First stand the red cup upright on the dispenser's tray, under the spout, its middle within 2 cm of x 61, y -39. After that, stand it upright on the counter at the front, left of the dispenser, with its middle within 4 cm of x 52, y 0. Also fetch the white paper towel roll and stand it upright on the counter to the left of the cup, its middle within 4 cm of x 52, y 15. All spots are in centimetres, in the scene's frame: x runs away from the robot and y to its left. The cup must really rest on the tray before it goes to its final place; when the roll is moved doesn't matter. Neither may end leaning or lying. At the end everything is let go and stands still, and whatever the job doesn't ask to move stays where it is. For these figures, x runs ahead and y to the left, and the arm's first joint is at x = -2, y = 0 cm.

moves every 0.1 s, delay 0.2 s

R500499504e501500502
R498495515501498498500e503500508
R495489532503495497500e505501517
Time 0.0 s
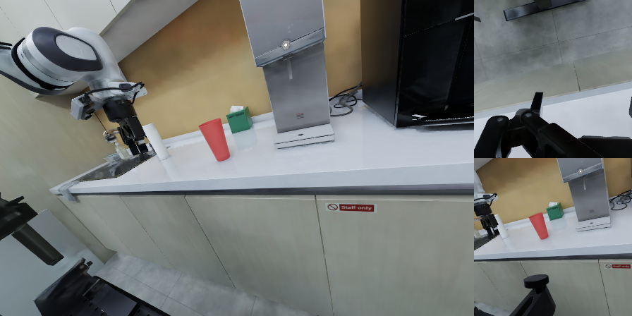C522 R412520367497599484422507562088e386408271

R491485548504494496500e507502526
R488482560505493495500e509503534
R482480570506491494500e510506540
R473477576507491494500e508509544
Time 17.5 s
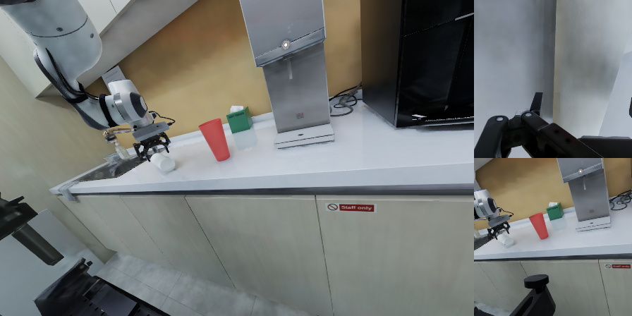C522 R386539428484597519423500436089e427432312

R490485513485500488500
R490487516484500488500
R488487518484500488500
R487486518485500488500
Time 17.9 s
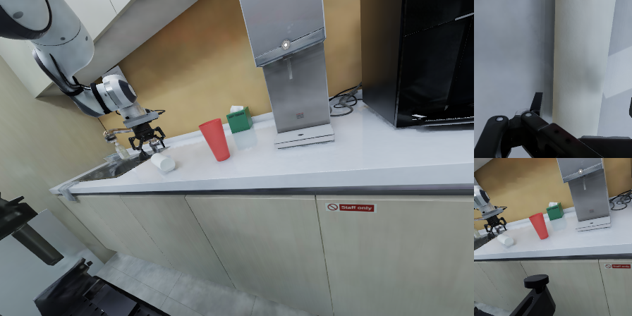C522 R382532433504600495423500436089e414437325

R493490511494520490500
R498496505503540492500
R502500499507549493500
R501498498508552492500
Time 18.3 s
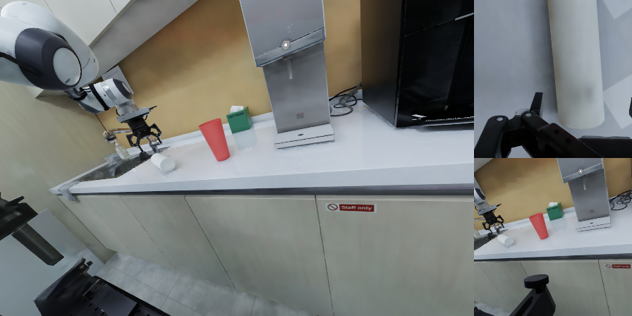C522 R378529438515597482411505454089e402446337

R496498499508552490500
R497498498508552490500
R499499498507553491500
R499499499508552492500
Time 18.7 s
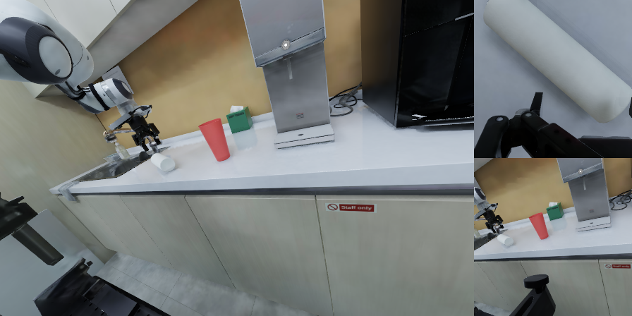C522 R378529438514597483407519530089e400444336

R498499500508552491500
R498498499508552491500
R498499499507552491500
R498498499508552491500
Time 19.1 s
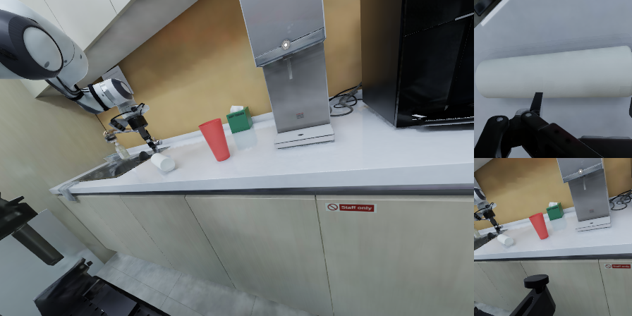C522 R378529438514597483470521593089e396442335

R498499499508552491500
R498498499508553491500
R499499499507548492500
R498499499506542493500
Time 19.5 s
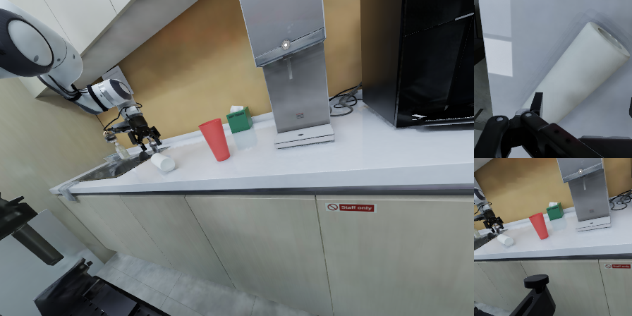C522 R378529438515597483548508587089e392441335

R497498499503523496500
R499497499501505499500
R500498499
R500498499
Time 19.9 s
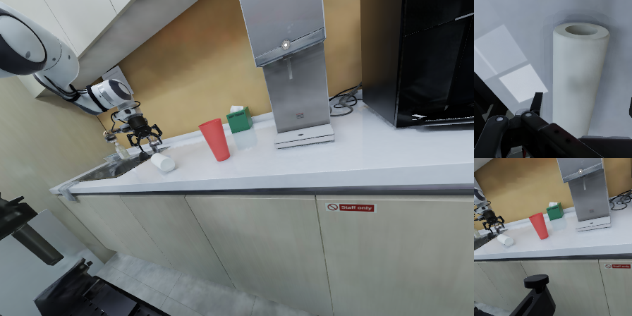C522 R378530438515597483577499564089e390441334

hold
hold
hold
hold
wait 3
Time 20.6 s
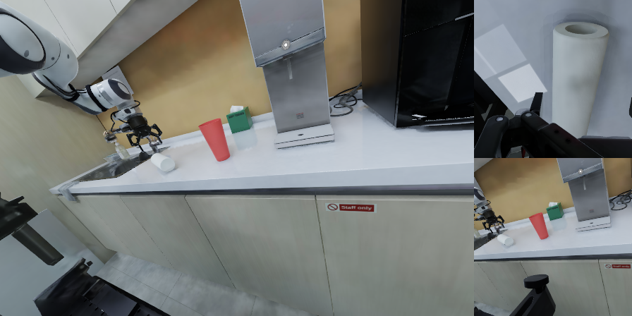C522 R378529438515597483577499564089e390441334

hold
R502509497
R504519495
R505528493
R505528493
R504528493
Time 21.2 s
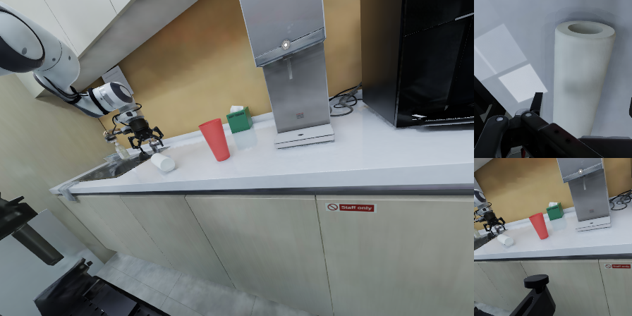C522 R379536436515597483577500564089e391440334

R505529494
R504525496e493502501
R503521498e491502502
R500510499500501500461
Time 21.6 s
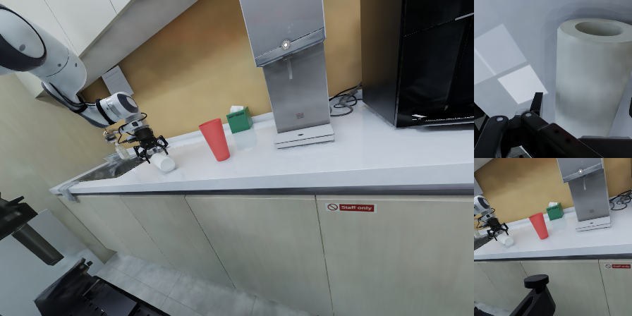C522 R381547433515597483577500564089e391441334

R499502499500501500461
R501499501500500500464
R499499501500499500474
R499500500500500500484
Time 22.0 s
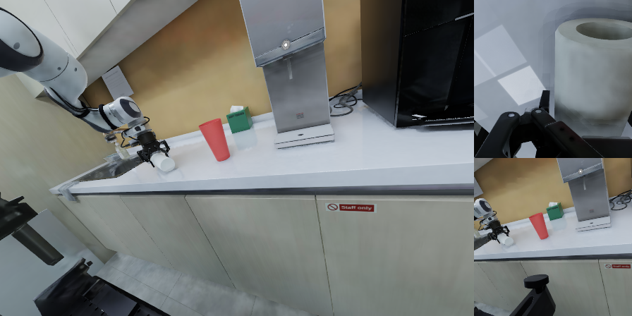C522 R381550433515597483577500564066e390441334

R499501500500500500486
R499501500500500500486
R500501500500500500486
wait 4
R499493500
R499486500
R500477500
R500473499
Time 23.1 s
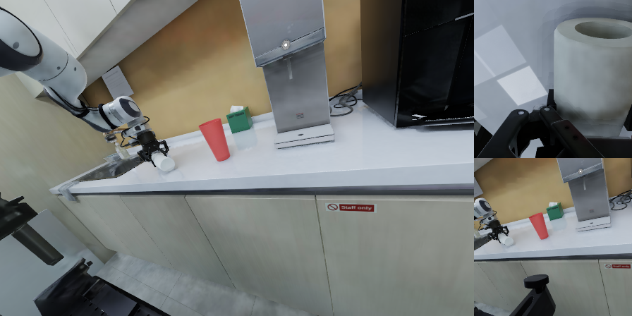C522 R381548433515597483577499564063e390440334

R500484500
R499495500
Re495501501
hold
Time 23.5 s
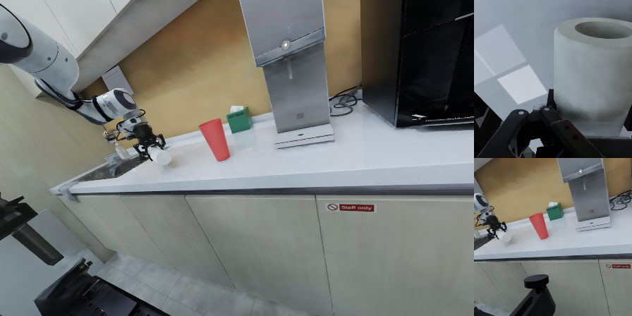C522 R381541433515597483577499564063e390438332

R499498501
R499497500
R500498500
hold
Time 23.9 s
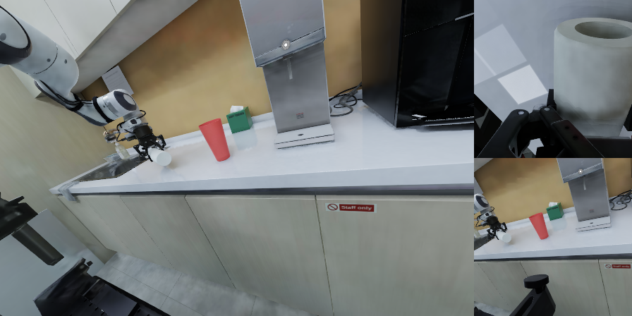C522 R381541433515597483577499564063e389438332

hold
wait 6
R502497498503501503490
R504494497506502505490
R508489493511503508490
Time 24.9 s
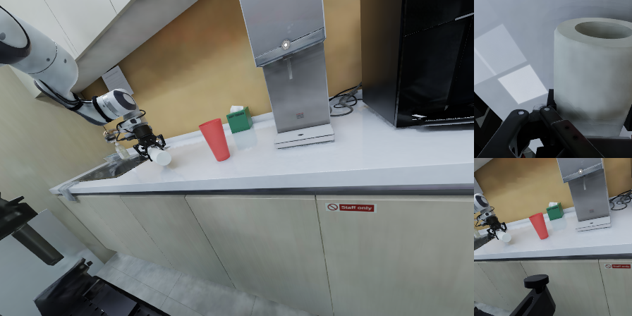C522 R381541433514598484577500563063e389436330

R508487490513503510490
R508486488515503511490
R509485488515504511490
R508485489515504511490
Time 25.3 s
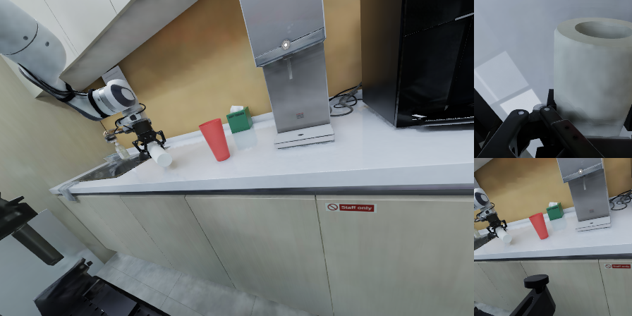C522 R384536431502600498580499560063e393427321

R507483489515503511490
R508483490516503510490
R507483489516504510490
R507485489516504510490
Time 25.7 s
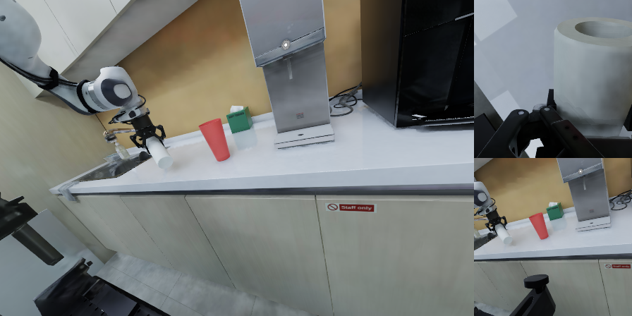C522 R388527427486596523584500555063e395417306

R508485490516504510490
R509486490516504509490
R508486490516503509490
R508487490517503508490
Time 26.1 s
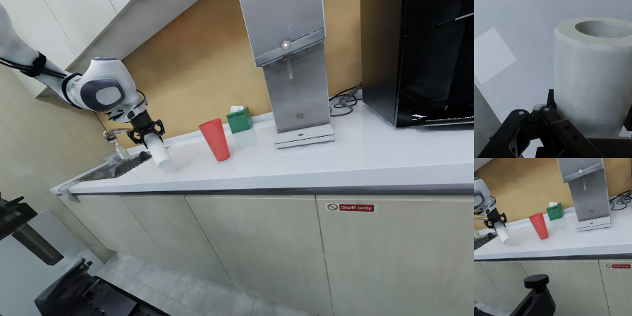C522 R392522424476587542587500550063e393412296

R509488491517504508490
R510491490517504508490
R509492490517504508490
R511493490517504508490
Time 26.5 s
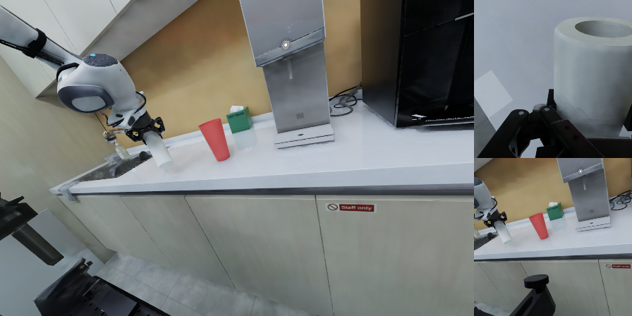C522 R395516420468569565590500544063e390410288

R510495489517504507490
R509498489516504507490
R509499490515504506490
R507501493510502503490
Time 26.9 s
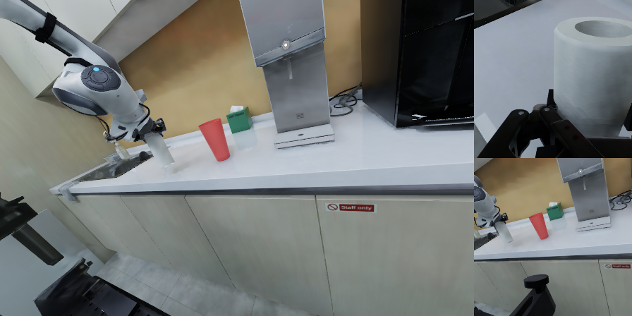C522 R400513417466547581592500539063e390409284

R505501494508502502490
R504501495508502503490
R505502493509502504490
R505503493506501503490
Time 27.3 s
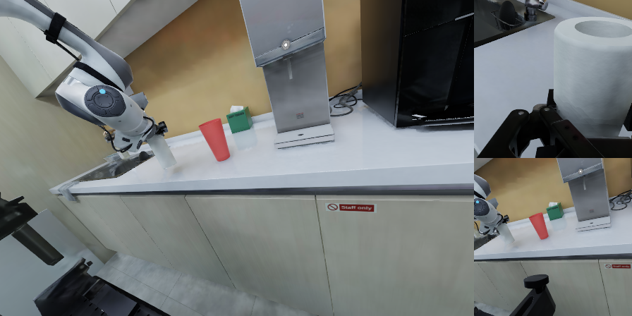C522 R402513415466535587593499536063e391409283

R503502496505501502490
R503502497506502502490
R503503496504502502490
R502505497
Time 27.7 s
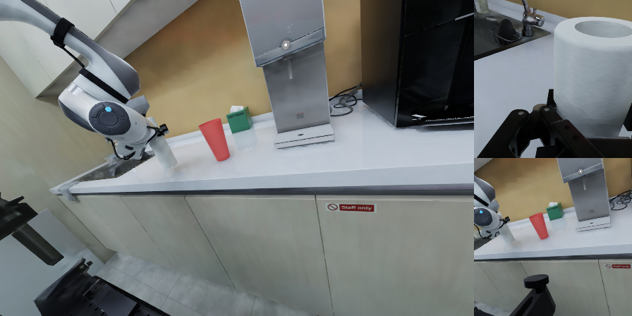C522 R404512413467523592594500534063e392409284

hold
hold
R499502498
R499502498
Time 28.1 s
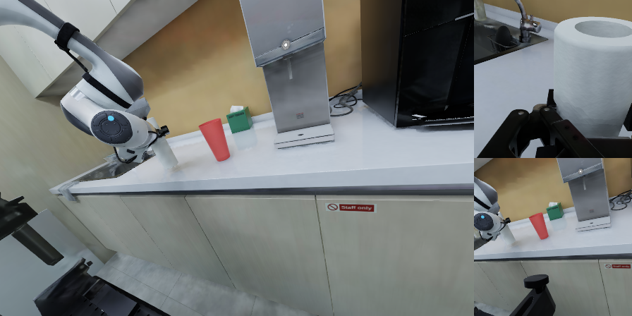C522 R404513413468522592594500533063e393409284

R499501499
hold
hold
hold
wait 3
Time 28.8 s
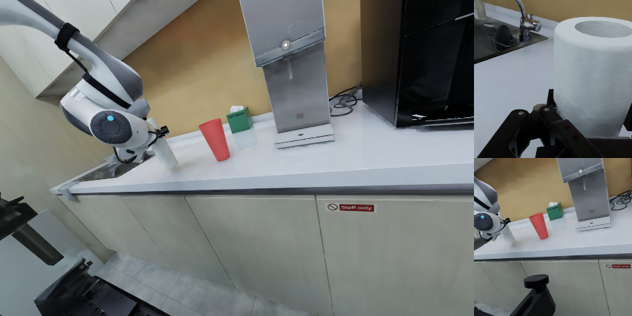C522 R404513413468522592594500533063e393409284

hold
R500504499
R500507499
R500507500
R501507502
R501507502
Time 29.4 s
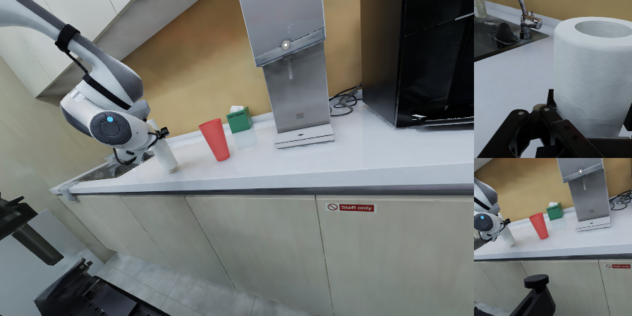C522 R404515412468523592594500533063e393409285

R501506502
R501506501
R501505501
R500504501
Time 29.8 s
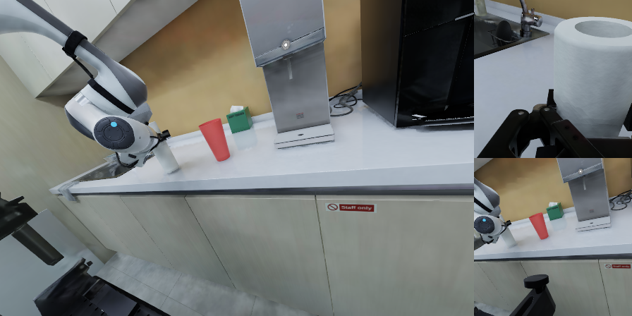C522 R404517412468523592594500533063e395410287

R501502502
hold
hold
hold
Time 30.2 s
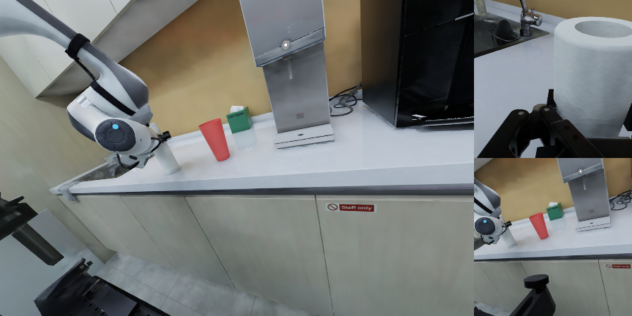C522 R404518412468523592594500533063e395410288

hold
hold
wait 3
R500500499500500500526
R500500499500500500526
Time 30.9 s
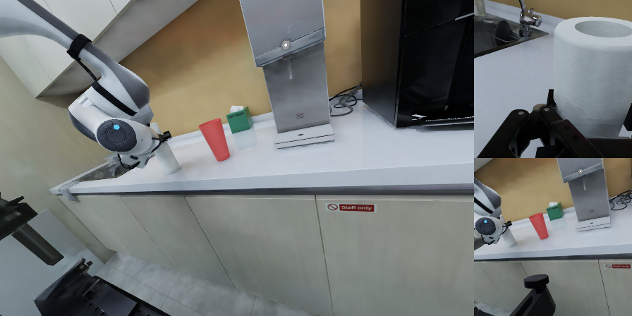C522 R404518412468522592594500533063e395410288

R500499498500500500525
R500498498500499500516
R502493492500499500506
R504487487
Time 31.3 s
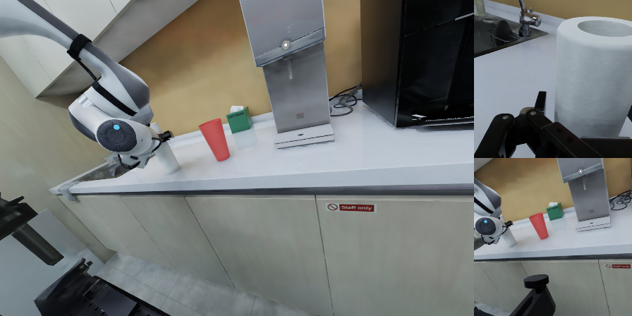C522 R404518412468522592594500533085e395410287

R506480479
R506477476
R507476474
R507476475
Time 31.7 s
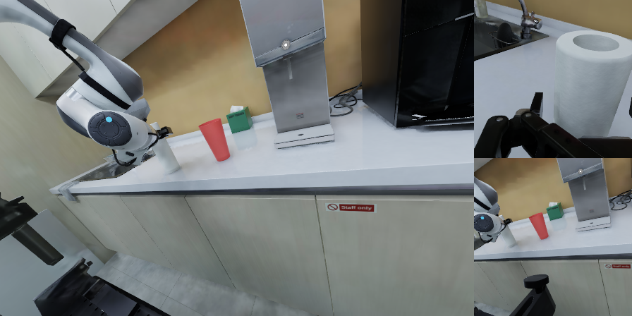C522 R406513407468522592594500533089e392409281

R506479477
R506481478
R503490487
R500497495
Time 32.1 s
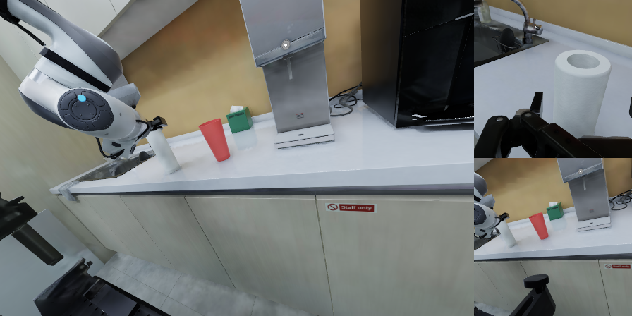C522 R410503397468522592594500533089e384408268

R499502500
hold
hold
hold
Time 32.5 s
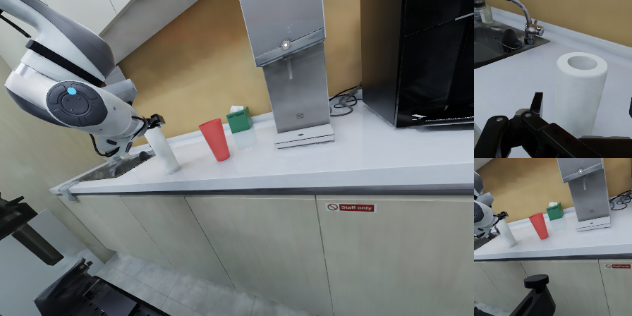C522 R410502396467522592594500534089e383408265

hold
R512501498498502499500e499500499
R543503492494507499500e502500502
R582505482489512498500e507499504
R609505469486516498500e511499506
R614506459485518498500e513499507
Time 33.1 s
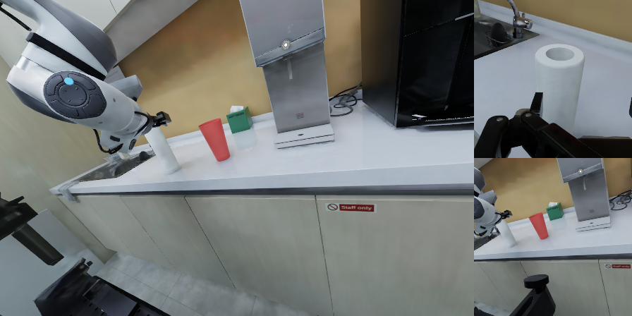C522 R422503394475528593596501526089e383408265

R597504457488516498500e511499505
R561502468492511498500e507500502
R522502487496504499500e503500501
R500502500
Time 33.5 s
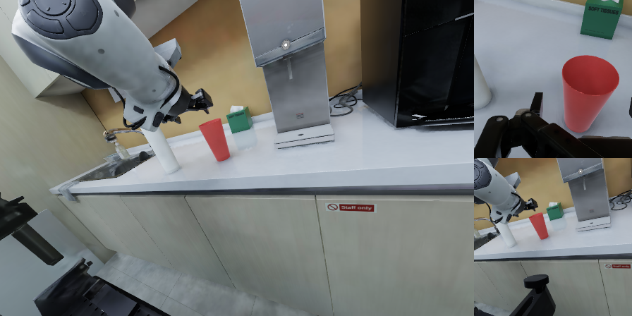C522 R465504377498545589600500502089e387408267

R498501502
hold
hold
hold
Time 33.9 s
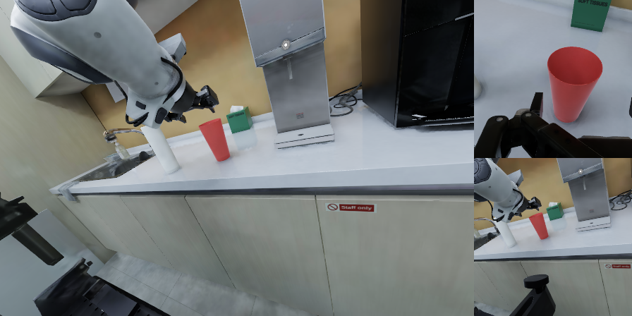C522 R468505376500547588600499500089e389408268

hold
R500508508502500501500
R500517516504500501500
R500526523506500500500
R501527525506500499500
R500524525506500499500
R500524525506500500500
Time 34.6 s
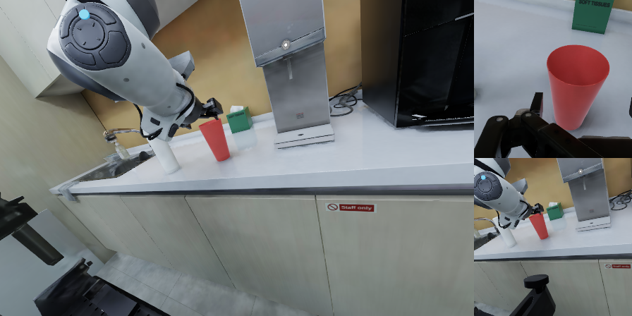C522 R467514383500541591600500500089e397408276

R500525525506500500500
R500526524506500499500
R500525525506500499500
R500525525506501500500
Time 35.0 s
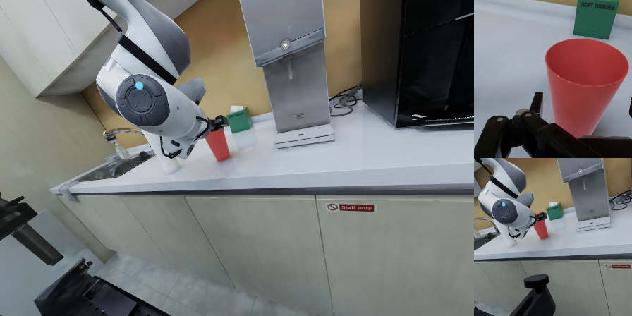C522 R467524393499534594600500501089e408412287

R500523523505501500500
R500520520504500500500
R500510511
R501502504501500499477
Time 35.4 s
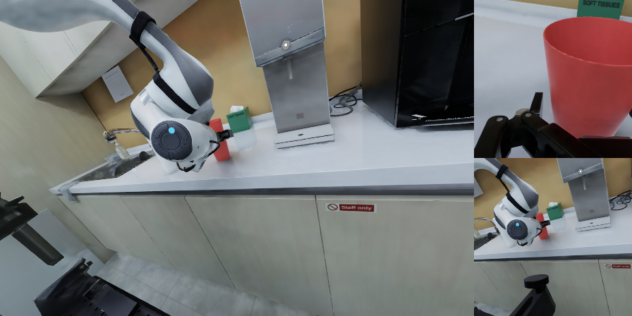C522 R467533401500527596600500500089e415417296

R500498500501500499477
R499498499501500500480
R499500499500500500490
R500500499500500500490
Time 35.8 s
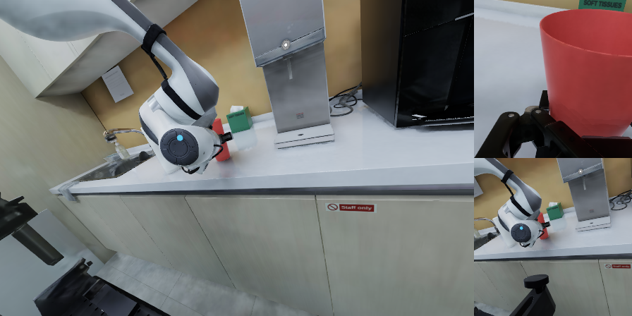C522 R467535403500526597600500500075e418419299

R500500500500500500490
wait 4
R499491500
R499482500
R499473499
R498472499
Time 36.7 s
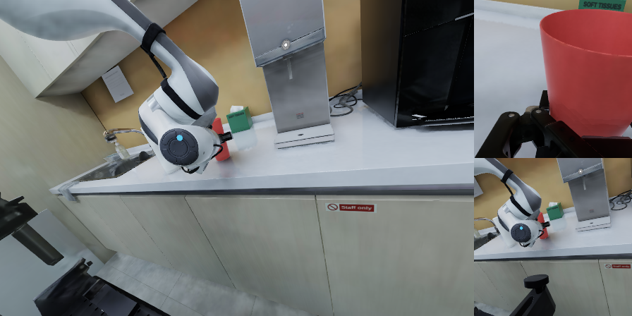C522 R467533403500525597600500500075e417418298

R498485499
R498496500
R498503500
hold
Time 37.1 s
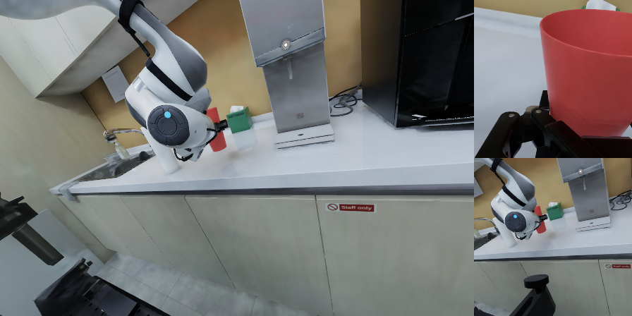C522 R467524403500526597600500500075e412415293

hold
hold
R511499497500502500490
R522499495
R531500492500504500490
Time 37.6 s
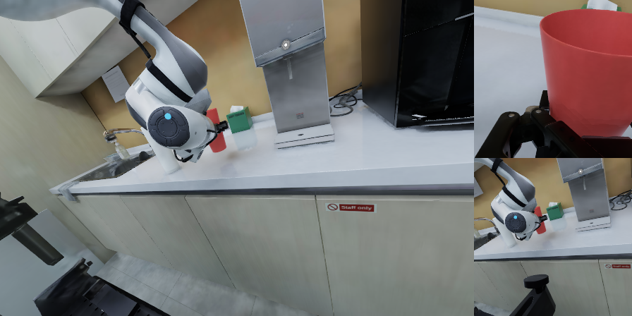C522 R468524403500526597600500500075e413415293

R532501492500504500490
R531501492500504500490
R532500492500504500490
R532500492500503501490
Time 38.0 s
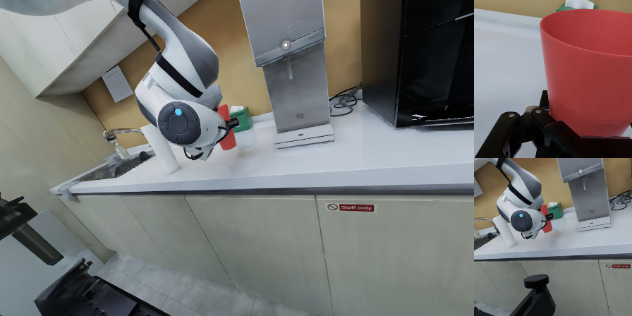C522 R481524399507526596600499493075e416416294

R532500492500503501490
R533500492500503500490
R532501492500504500490
R531501492500504500490
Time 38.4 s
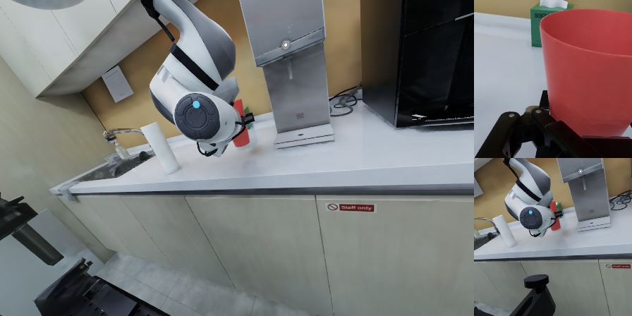C522 R495524395512526596599500488075e420418295

R532500492500504500490
R533500492500504500490
R533501492500503501490
R532500492499503501490
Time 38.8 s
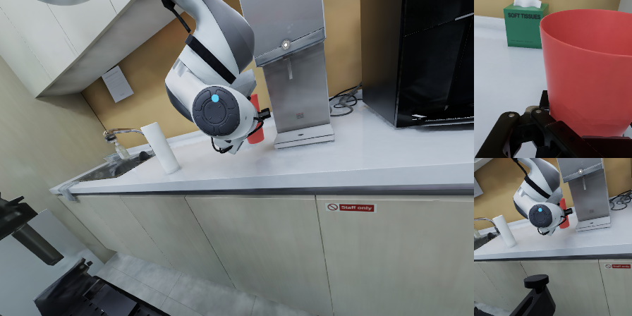C522 R506524392517525595598499482075e424421296

R532499492499504500490
R532500492500504500490
R532501492500504500490
R533501491500504500490
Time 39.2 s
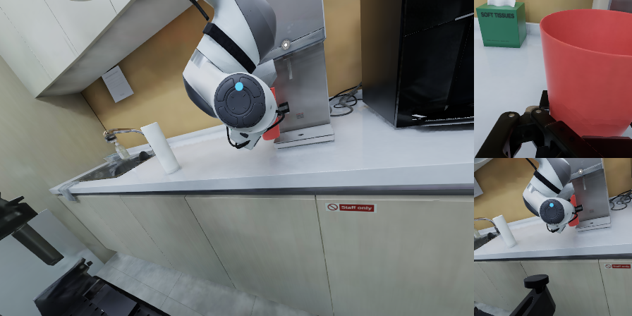C522 R521524389523526594597500476075e429424297

R529500493500503500490
R519500496
R516501496500502501490
R514501496
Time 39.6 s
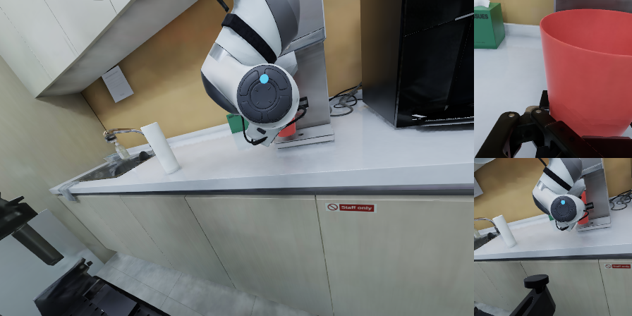C522 R532524386527525593596499472075e433427297

R515500496500502500490
R512501497
R509501498
R505500498
